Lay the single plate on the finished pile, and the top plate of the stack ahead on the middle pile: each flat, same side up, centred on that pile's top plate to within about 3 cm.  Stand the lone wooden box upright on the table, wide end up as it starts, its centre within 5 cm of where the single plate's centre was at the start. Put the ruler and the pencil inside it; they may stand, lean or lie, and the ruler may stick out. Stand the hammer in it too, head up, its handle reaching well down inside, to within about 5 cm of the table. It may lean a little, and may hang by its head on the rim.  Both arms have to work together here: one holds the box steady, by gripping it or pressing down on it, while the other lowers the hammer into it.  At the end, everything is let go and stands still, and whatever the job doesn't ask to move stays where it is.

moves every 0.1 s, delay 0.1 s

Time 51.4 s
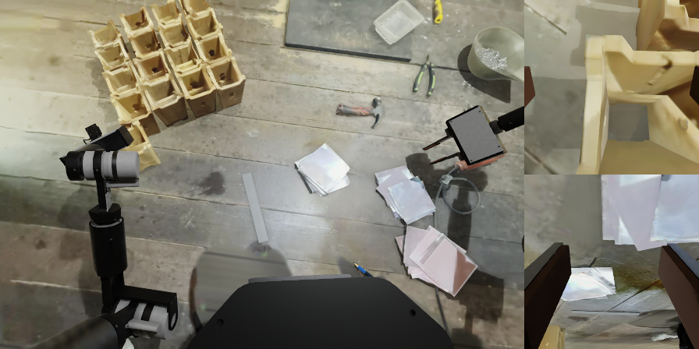C573 R631709331444581485528502404042e662664260 L396701336477581553587493548074e426681225

L497521495e501503488
L500504498
hold
hold
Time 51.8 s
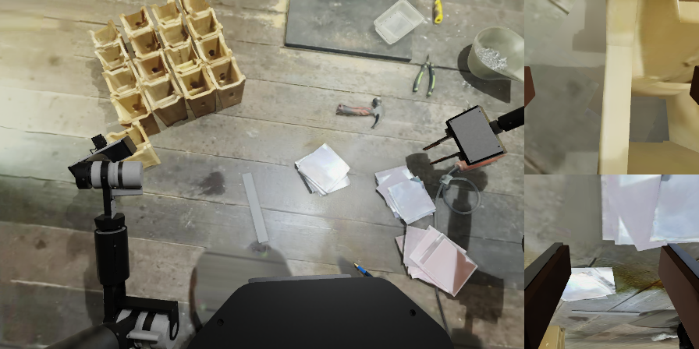C573 R631709331444581485528502404042e662664260 L395706334477582553587493549074e426682221

hold
L500500500500501500460
L500500500500501500460
L500500500500500500460
L500500500500500500461
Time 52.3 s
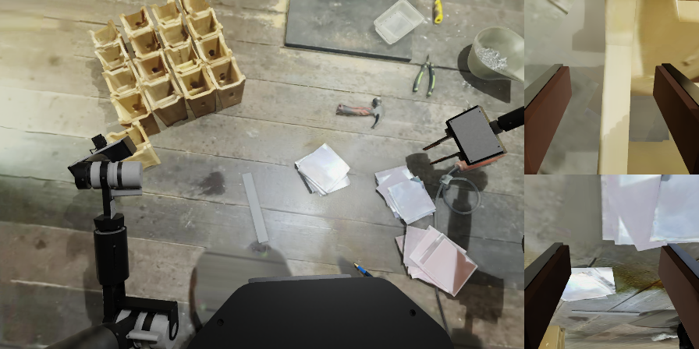C573 R631709331444581485528502404042e662664260 L396706334477582553587493548023e426683221

L500500500500500500476
L500500500500501500491
L500500500500501500491
L499501500500500500491
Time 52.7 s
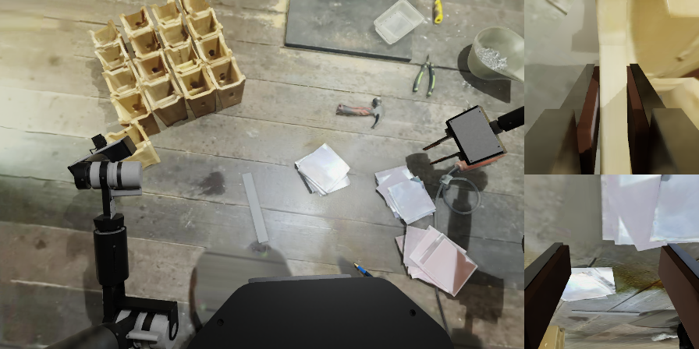C573 R631709331444581485528502404042e662664260 L396706335478582553588493548009e426682221

L500486500
L500470500
L512470497501504500491
L524477493500508500491e493500501
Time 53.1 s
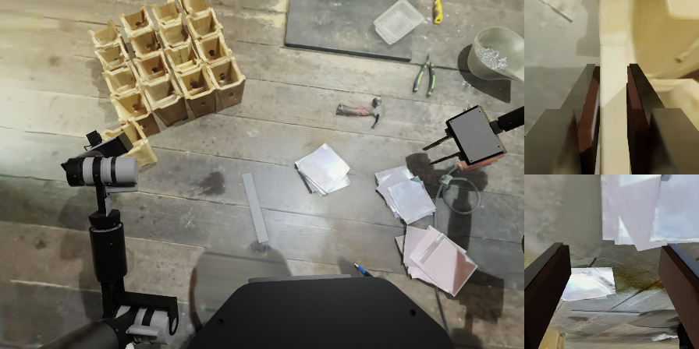C573 R631709331444581485528502404042e662664260 L397697333479582553589494546009e426682224

L527480491500509499491e491501501
L526479491500509499491
L515489495500505500491
L504497500
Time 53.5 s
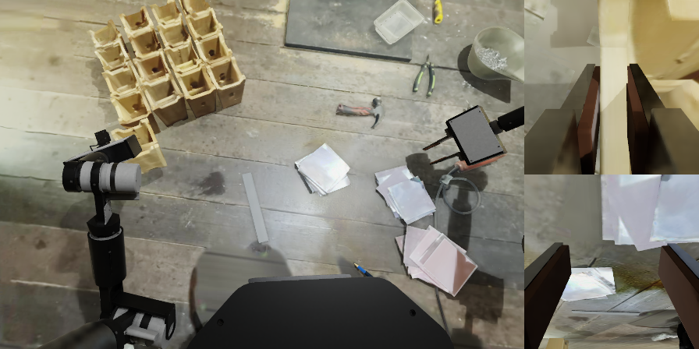C573 R631709331444581485528502404042e662664260 L407690330485582555593493535009e425682224

hold
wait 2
L509500503500503499491e500499502
L536502511500512499491e502498506
L571504517499524499491e505497510
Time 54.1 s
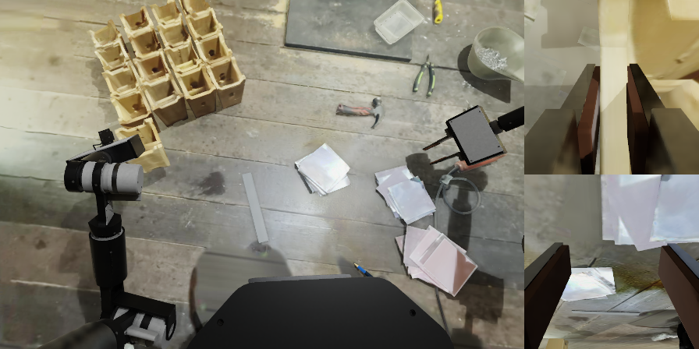C573 R631709331444581485528502404042e662664260 L414691333491582556596493527009e426681226

L602505516499535499491e508495515
L626505508500542500491e510494517
L643506492501548500491e511492519
L650507472501551499491e513491520
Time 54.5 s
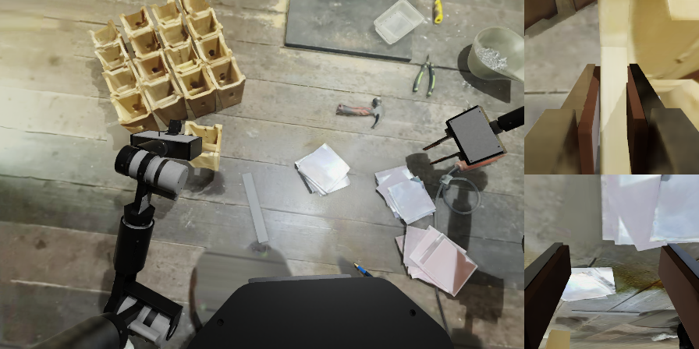C573 R631709331444581485528502404042e662664260 L468694337526583550593492465009e429679233

L645508450501552500491e514490521
L633509432502551500491e515489520
L614512420501548500491e515489519
L591515415501544500491e514489517
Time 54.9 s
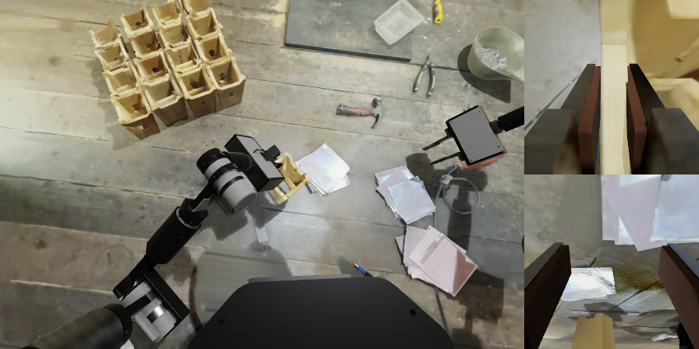C573 R631709331444581485528502404042e662664260 L527698311554582518542493409009e435674241

L568515419501538500491e512490514
L547515430500530501491e511491512
L530512448500521501491e508493508
L515507470500512500491e505496504
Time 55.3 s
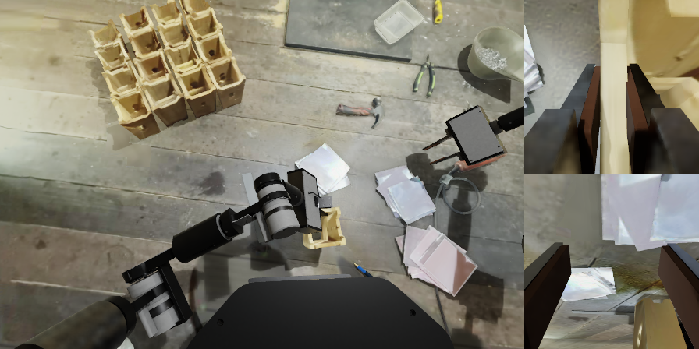C573 R631709331444581485528502404042e662664260 L550704282557582492496493400009e439671246

L505502489500504500491e501499501
L501500498
hold
hold
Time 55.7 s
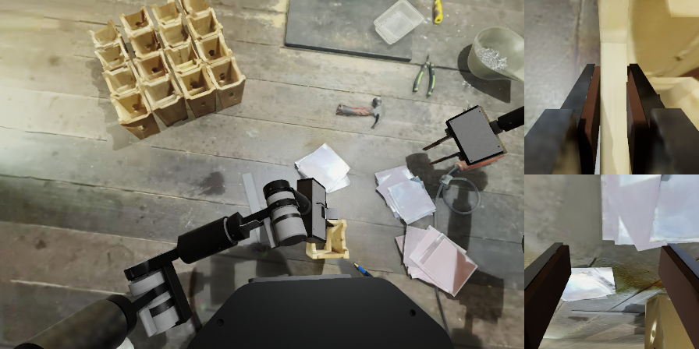C573 R631709331444581485528502404042e662664260 L552705279556582490493493400009e440670247

hold
L500501500
L500502500
L500503500
L500502500e507505489
L500500500
L500500500
hold
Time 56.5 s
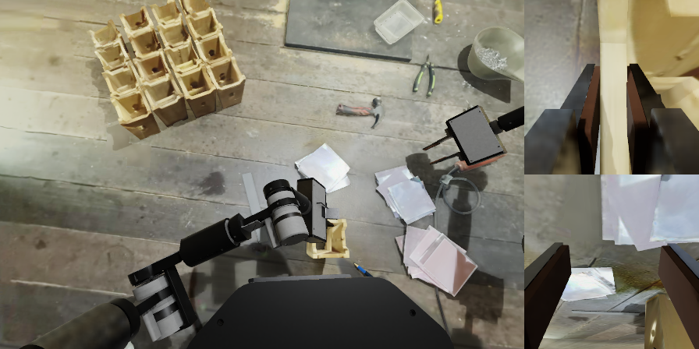C573 R631709331444581485528502404042e662664260 L552705280557582490493493400009e442671244

hold
L500501500500500500540
L500501500500500500540
L500500500500500500530
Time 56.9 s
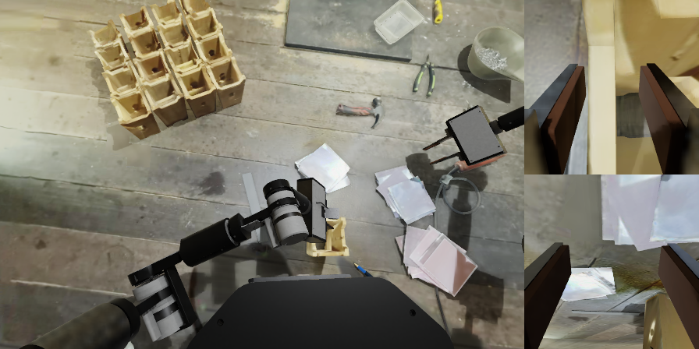C573 R631709331444581485528502404042e662664260 L552705280556582490493493400037e442671244

L500500500500500500507
hold
hold
hold
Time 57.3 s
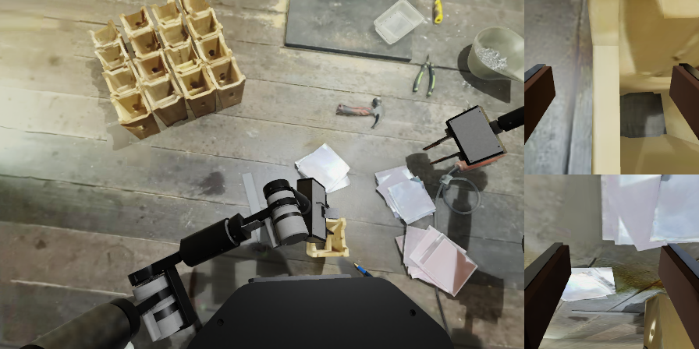C573 R631709331444581485528502404042e662664260 L552705280556582490493493400055e442671245

hold
L500485500
L500470500
L501465501
L501465501
L490471507497493503500
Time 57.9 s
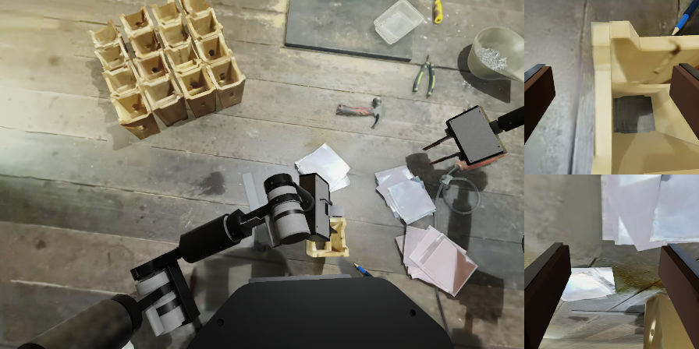C573 R631709331444581485528502404042e662664260 L551692280556582490493493400055e444668248

L479477514494486506500
Re500499501 L488488509496491504500e498494509
L499496502490483502500
Re500499501 L499500501491485502500e500500499
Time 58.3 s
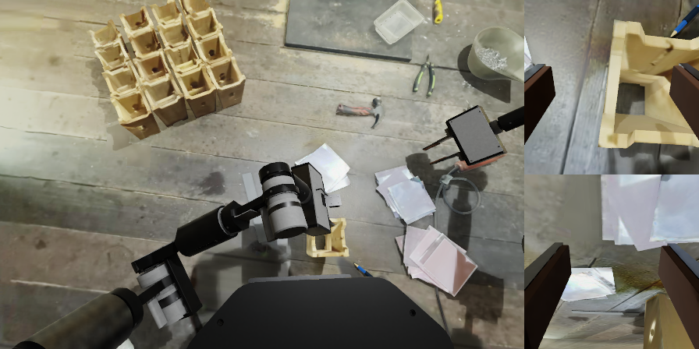C573 R631709331444581485528502404042e662664260 L546686283553585493516481403055e445666251

L501500499488482502500
Re500499501 L499500501490485502500e500500501
Re500499501 L501499499498496500500e491496510
L499500501491484502500
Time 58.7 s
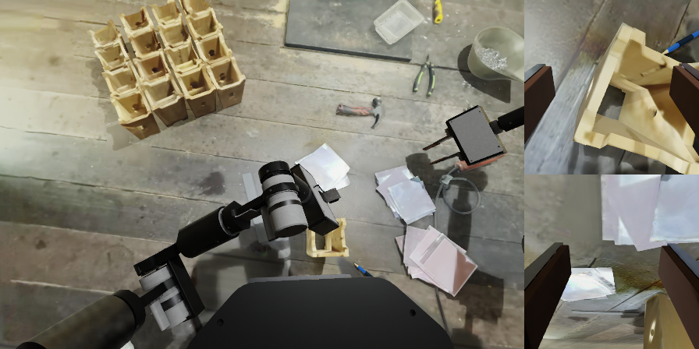C573 R631709331444581485528502404042e662664260 L546686283553585492532472410055e446666250

Re500499501 L500500500490485502500e500500500
L502500498488482502500
Re500499501 L499500501491485502500e500500500
Re500499501 L501500499498497500500e491496510
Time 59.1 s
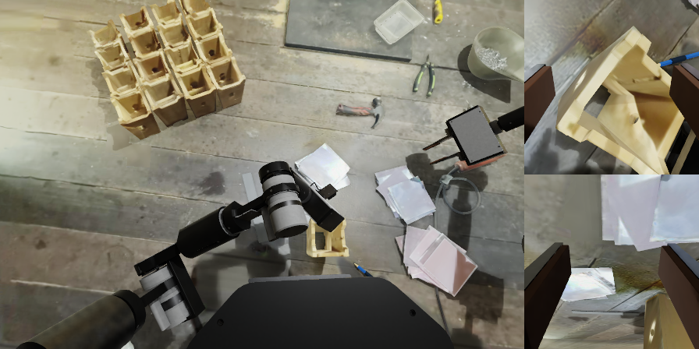C573 R631709331444581485528502404042e662664260 L546686283553584492554459427055e446666250

L499500501491485502500
Re500499501 L499500501491485502500e500500500
L501500499488481502500
L499500500490485502500
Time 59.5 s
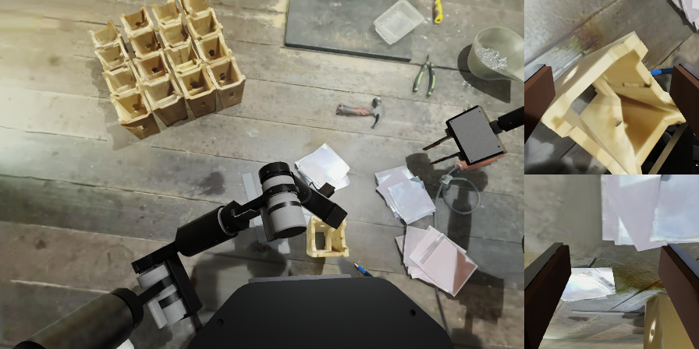C573 R631709331444581485528502404042e662664260 L546686283552585492571452448055e445666251

L502499498498497500500
hold
hold
hold
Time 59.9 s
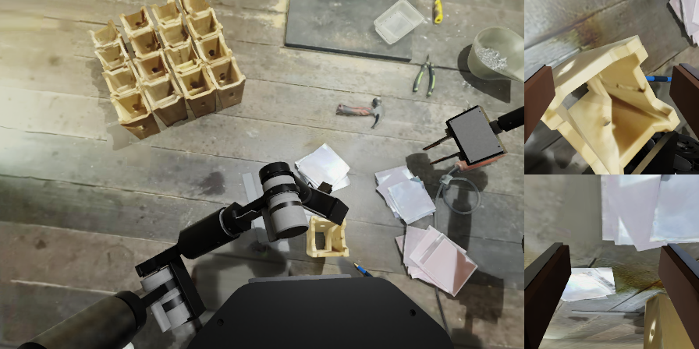C573 R631709331444581485528502404042e662664260 L546686283553585492572451451055e446667250

hold
L493512507498496503500e497500502
L473542526495485512500e489500505
L446572545493472523500e481500509
L423586554493464528500e476498512
L410582552495463528500e474498512
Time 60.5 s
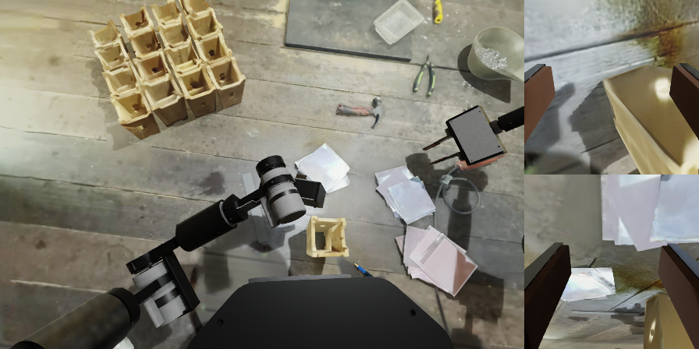C573 R631709331444581485528502404042e662664260 L524713299528596498595472489055e440667252

L414565542497469524500e478497510
L442538525499481515500e486498507
L477513509500493506500e494499503
L496502502
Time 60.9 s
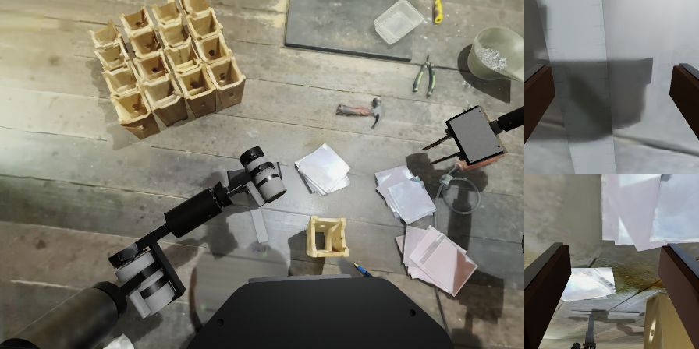C573 R631709331444581485528502404042e662664260 L499732309504600500598496519055e433666255

hold
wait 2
L496504503500498501500e500499501
L488512508500495504500e500498503
L487513508500494504500e500498503
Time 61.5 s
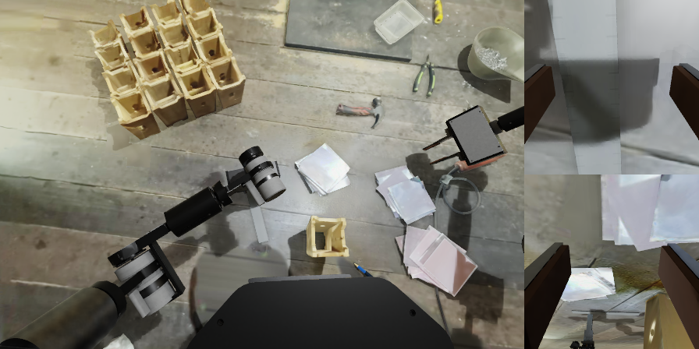C573 R631709331444581485528502404042e662664260 L497734311502600500597499523055e433666255

L494505504500497502500e500499501
L498501501
hold
hold
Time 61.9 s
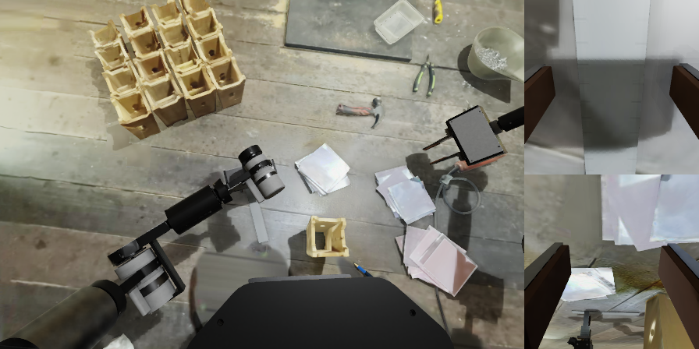C573 R631709331444581485528502404042e662664260 L495736312500600500597500526055e433665256

hold
L500501500
L500502500
L500502500
L500502500
Le504503494
L500501500e505504494
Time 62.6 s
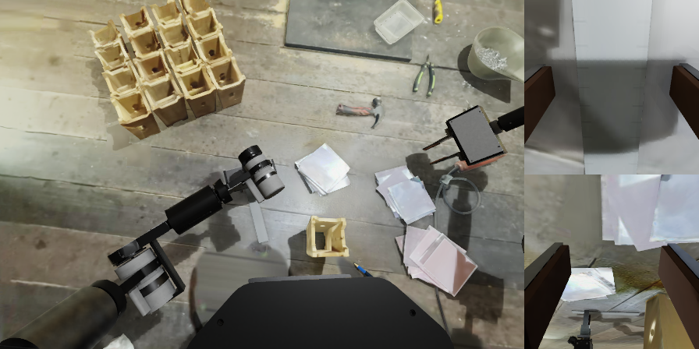C573 R631709331444581485528502404042e662664260 L495736312500600500597500526055e433665255

L501502499
L500502499
hold
L500501500
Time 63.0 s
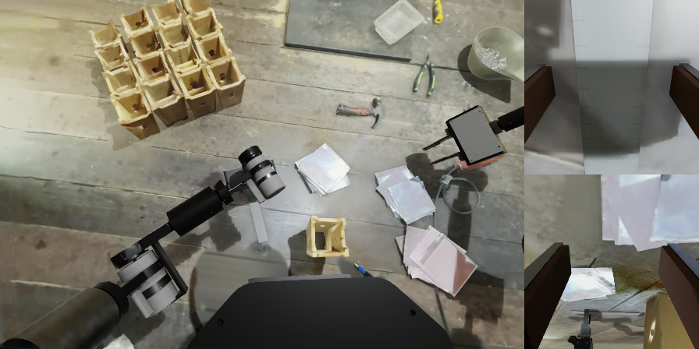C573 R631709331444581485528502404042e662664260 L495737312500600500597500526055e434666254

L500502500
L500502500
L500502500
L500500500
hold
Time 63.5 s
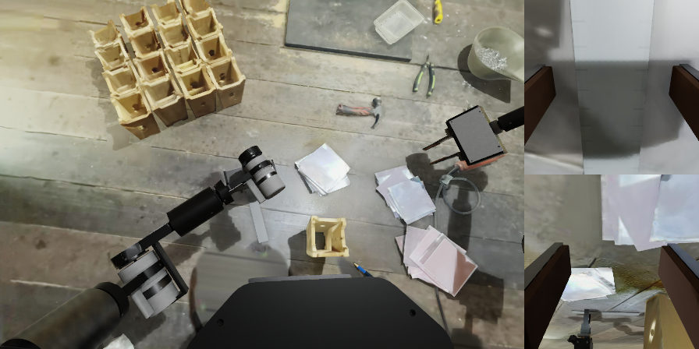C573 R631709331444581485528502404042e662664260 L495737312500600500597500525055e434666254

hold
hold
hold
hold
L500500500500500500460
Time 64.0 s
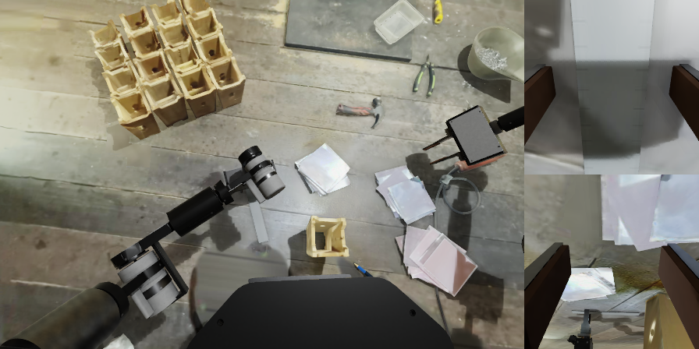C573 R631709331444581485528502404042e662664260 L495737312500600500597500526055e434666254

L500500500500500500460
L500500500500500500466
L500500500500500500469
L500500500500500500469
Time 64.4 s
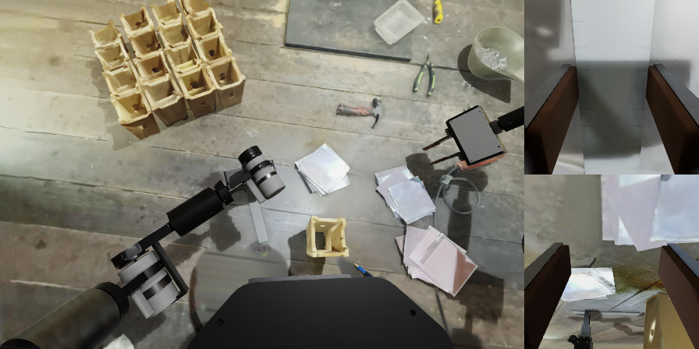C573 R631709331444581485528502404042e662664260 L495737312500600500597500526031e434666255

L500500500500500500469
L500477500
L500455500
L508448495501507495490
L515448489501514490490
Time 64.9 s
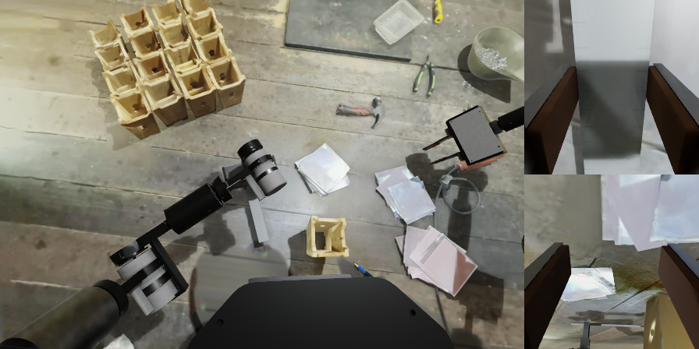C573 R631709331444581485528502404042e662664260 L497722310503600500598497521031e433665256

L516448487501515489490
L516448488501515489490
L517448488502515489490
L517447487503515490490
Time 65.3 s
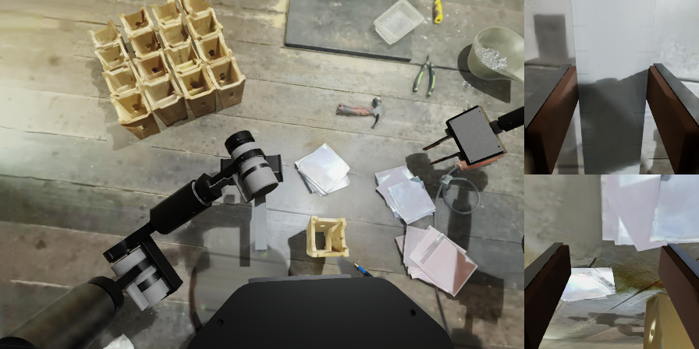C573 R631709331444581485528502404042e662664260 L504699305519598499598481498031e431663259

L517447487503515490490
L517447487503515489490
L516448487503515489490
L516448487503515489490e499482519
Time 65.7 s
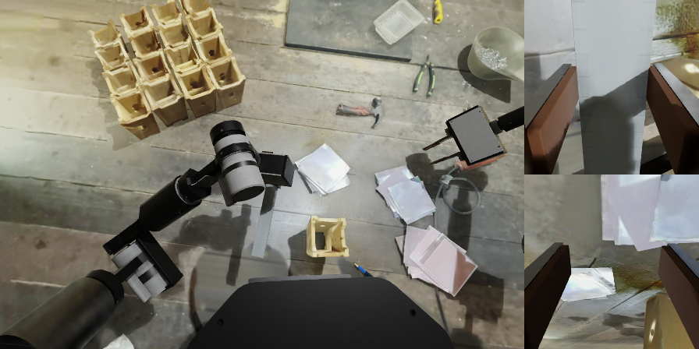C573 R631709331444581485528502404042e662664260 L511676299534594498591466474031e432658264

L517447487504515489490e498478522
L516447488504515490490
L509470493511526493490
L502492499519537496490
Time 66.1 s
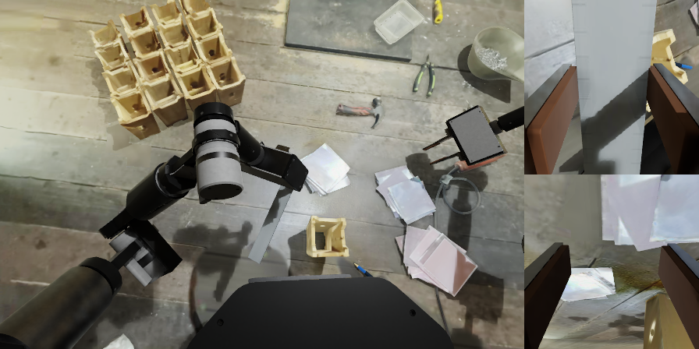C573 R631709331444581485528502404042e662664260 L518657294546589495572459444031e431651271

L499500501520539497490e475483517
L499500501520539497490e478484515
L497501501511521499490
L499500501502503500490
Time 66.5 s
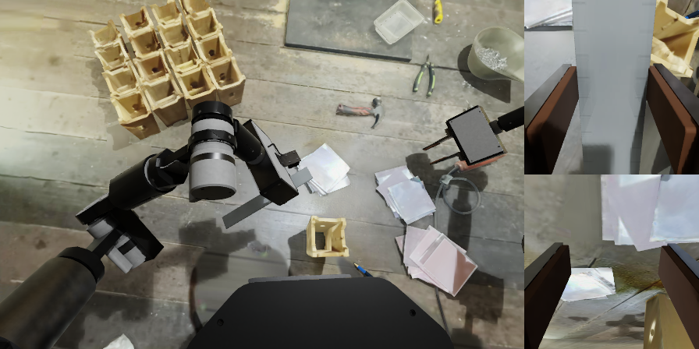C573 R631709331444581485528502404042e662664260 L517657294546589494534477409031e424646275

hold
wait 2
L503501498500501499490e500502499
L510503491500505495490e498508494
L520505483500509489490e496515488
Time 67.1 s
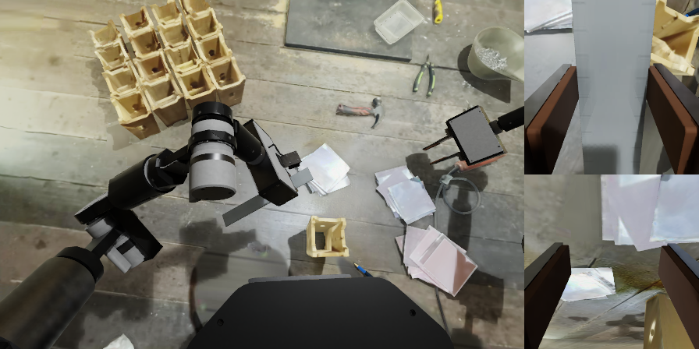C573 R631709331444581485528502404042e662664260 L520658293549587493530476408031e423648274

L527505477499512484490e495522483
L532504472500514480490e494526478
L535500469502514476490e493529473
L534495468503513474490e493531469
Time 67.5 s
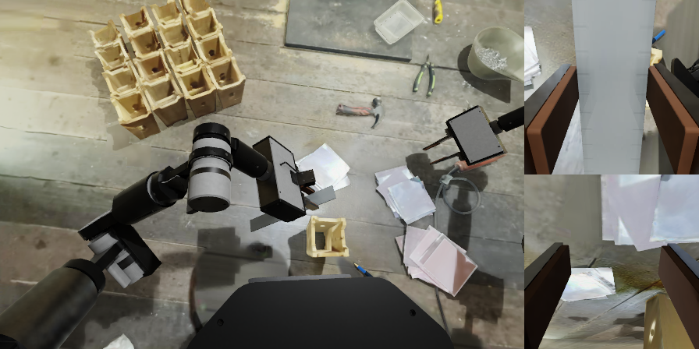C573 R631709331444581485528502404042e662664260 L534658282571568483502474404031e421658265

L531490470503510473490e493530466
L527486473504507473490e492529465
L522483478505504474490e492526464
L517482483506501475490e492523465
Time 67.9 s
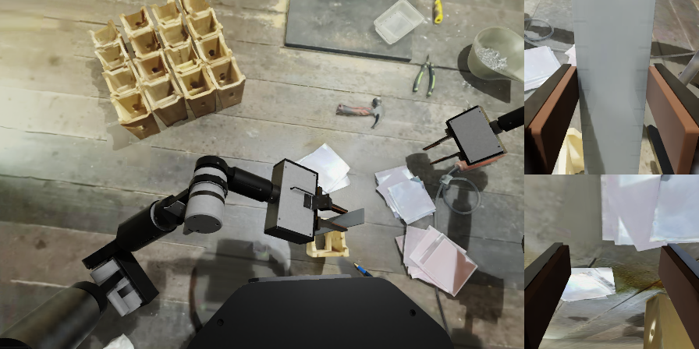C573 R631709331444581485528502404042e662664260 L547651271591536478482486403031e419669251

L512483489505498478490e493520468
L507486493504497483490e495515473
L504490496503497488490e496510480
L502495498502498494490e498506489
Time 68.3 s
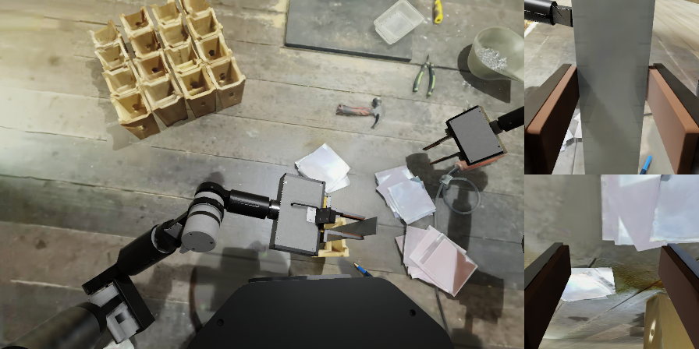C573 R631709331444581485528502404042e662664260 L551644268598512484484499401031e417676240

L500499498e500502496
hold
hold
hold
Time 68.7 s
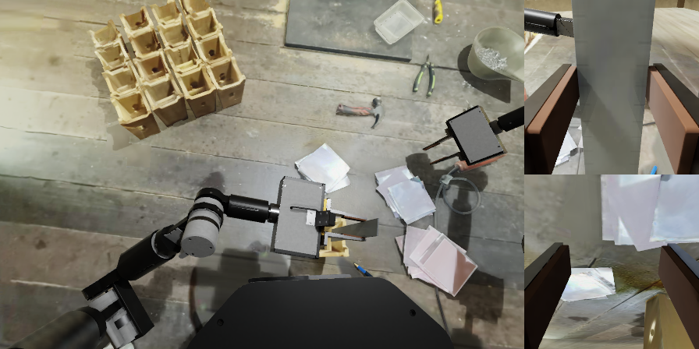C573 R631709331444581485528502404042e662664260 L551644268598511485485500401031e416677238

hold
L500503501e500500499
L500511501500501500490e499502497
L499521502500502500490e499503493
L498529502499503500490e499504490
L498535502499503500490e498505488
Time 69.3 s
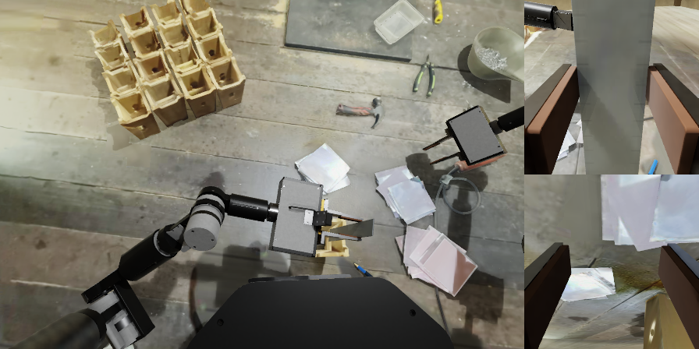C573 R631709331444581485528502404042e662664260 L551651268598511482482500402031e416678236

L496539502499502499490e498506485
L494541501499502497490e497507483
L492542500498502496490e497506483
L491540500498501495490e497506482
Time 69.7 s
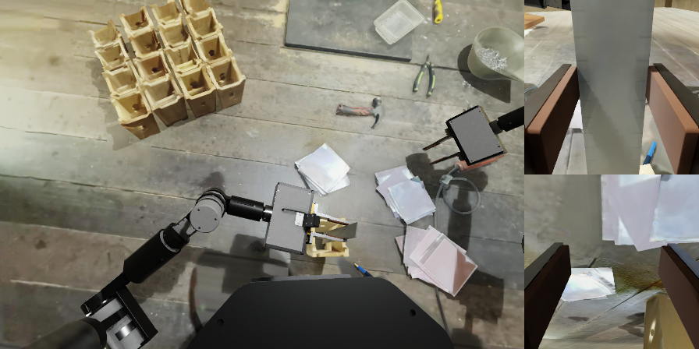C573 R631709331444581485528502404042e662664260 L548670269597507478478500402031e415681228

L490537500498500494490e498506482
L489533501497498493490e498505483
L489529501498497493490e497505483
L489525501498496494490e498504485
